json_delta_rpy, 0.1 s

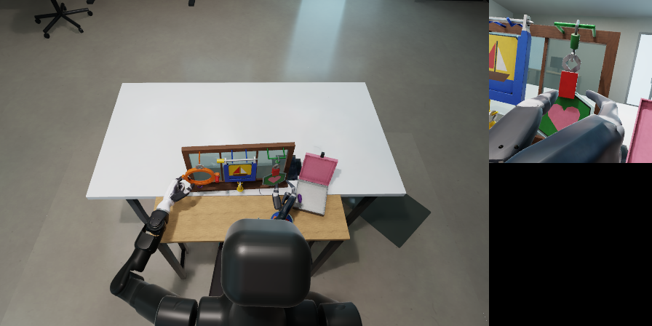R 514 -104 175, 89 35 29, 31 -94 15, 36, tips 2 88 169, 1 142 182, -12 97 120, -32 101 120, -51 103 118. L 511 259 166, 31 -95 8, 95 31 1, 13, tips -13 113 154, -13 153 160, 5 116 106, 20 117 104, 41 119 104. Camera -81 41 1200, 56 1 -83, 3 -100 1

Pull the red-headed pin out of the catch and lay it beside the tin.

{"right": {"position": {"x": -1.3, "y": -2.7, "z": -0.7}, "rotation": {"roll": -0.5, "pitch": -0.1, "yaw": 0.2}, "grip": 0.47}, "left": {"position": {"x": -2.1, "y": -0.8, "z": -0.9}, "rotation": {"roll": 0.0, "pitch": 0.1, "yaw": -0.1}, "grip": 0.00}}
